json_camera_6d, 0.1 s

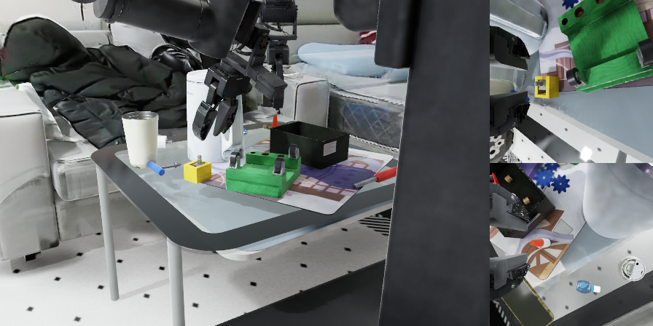R 88 -164 1283, 0 94 33, -4 -33 94, 37. L -77 -66 1019, -31 78 54, -63 26 -73, 33. Camera 387, 0 -94 -33
{"right": {"position": [0.088, -0.164, 1.283], "rotation": [-0.999, 0.010, -0.038, -0.039, -0.327, 0.944], "gripper": 0.037}, "left": {"position": [-0.077, -0.066, 1.019], "rotation": [0.716, 0.566, -0.408, -0.626, 0.264, -0.734], "gripper": 0.033}}

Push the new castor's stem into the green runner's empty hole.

{"right": {"position": [0.088, -0.163, 1.282], "rotation": [-0.999, 0.008, -0.038, -0.038, -0.324, 0.945], "gripper": 0.038}, "left": {"position": [-0.083, -0.062, 1.017], "rotation": [0.697, 0.590, -0.409, -0.639, 0.250, -0.728], "gripper": 0.033}}
